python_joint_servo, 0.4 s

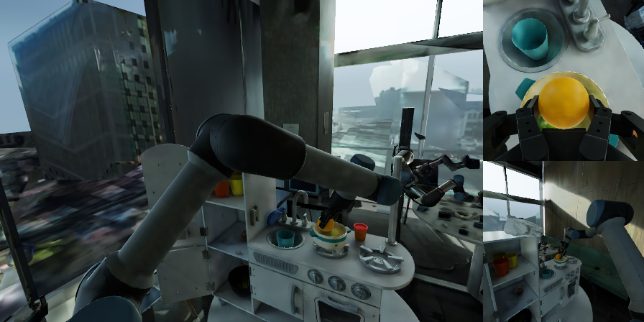R joints -205 -45 69 -109 -65 -102, 768 -104 109, 10 42 -90, 97 -26 -1, 56. Camera -84 -367 585, 77 60 -24, 60 -80 -7
arm.servo_j([-3.587, -0.779, 1.204, -1.898, -1.140, -1.773])
arm.gripper.move(0.056)

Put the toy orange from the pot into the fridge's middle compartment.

arm.servo_j([-3.600, -0.844, 1.169, -1.802, -1.140, -1.787])
arm.gripper.move(0.016)
